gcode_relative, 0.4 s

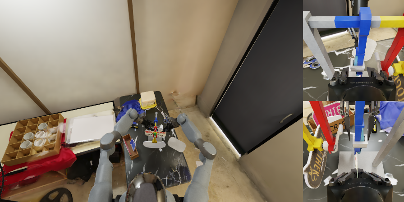R 630 -132 167, 5 57 -82, 100 -8 0, 3. L 643 -56 209, -5 -70 -71, -100 7 0, 48. Camera -47 -12 1398, 66 -1 -75, -1 -100 1

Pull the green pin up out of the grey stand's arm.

T1 G91 G1 X0.0 Y0.0 Z0.0 A0.0 B0.0 C0.0 S0.0
T2 G91 G1 X2.0 Y35.1 Z31.6 A-0.3 B-0.1 C0.2 S47.2
